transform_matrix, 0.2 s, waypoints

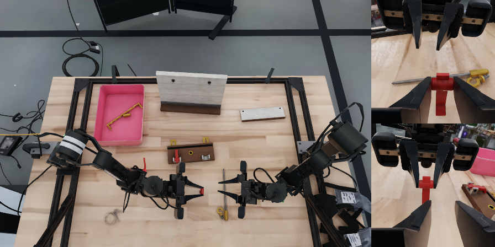R -111 -107 91, 14 96 -23, 98 -10 20, 22. L -122 -33 78, -1 -97 -24, -99 4 -12, 20. Camera -305 10 1041, 41 0 -91, 0 -100 -1
right matrix: -0.167 0.976 0.141 -0.111 0.254 -0.096 0.962 -0.107 0.953 0.196 -0.232 0.091; gripper: 0.022
left matrix: -0.121 -0.993 -0.008 -0.122 -0.241 0.037 -0.970 -0.033 0.963 -0.115 -0.244 0.078; gripper: 0.020

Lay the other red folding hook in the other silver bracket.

right matrix: -0.172 0.975 0.143 -0.114 0.259 -0.095 0.961 -0.107 0.950 0.203 -0.236 0.087
left matrix: -0.153 -0.988 -0.025 -0.121 -0.204 0.057 -0.977 -0.037 0.967 -0.144 -0.210 0.079; gripper: 0.000
